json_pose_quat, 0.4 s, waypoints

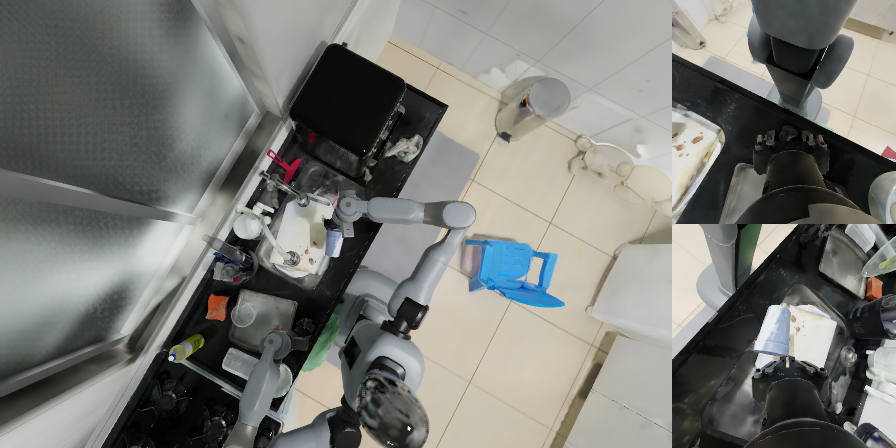R 380 -330 208, 16 32 -93, 78 54 32, 6. L 230 84 137, -31 -17 -94, -46 89 -1, 63. Camera 310 -274 1572, 4 -7 -100, -87 -50 0
{"right": {"position": [0.380, -0.330, 0.208], "rotation": [0.000, 0.443, 0.878, 0.182], "gripper": 0.006}, "left": {"position": [0.230, 0.084, 0.137], "rotation": [0.172, 0.233, -0.956, 0.045], "gripper": 0.063}}

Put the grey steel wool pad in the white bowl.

{"right": {"gripper": 0.000}, "left": {"position": [0.230, 0.085, 0.123], "rotation": [0.172, 0.233, -0.956, 0.043]}}
